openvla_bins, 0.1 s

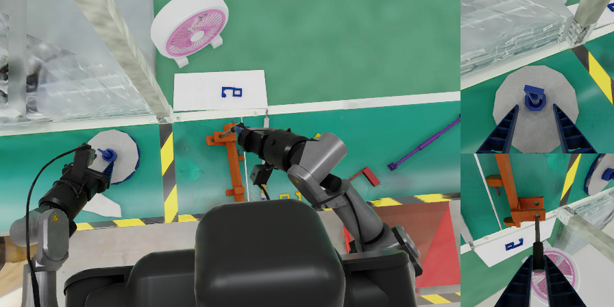R 27 -66 1013, -53 -29 80, -84 4 -54, 16. L -357 21 1089, 22 -55 81, 95 31 -6, 49. Camera 1147, 0 -17 -99

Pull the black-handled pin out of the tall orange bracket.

128 126 115 129 128 127 0 128 128 128 128 128 128 125
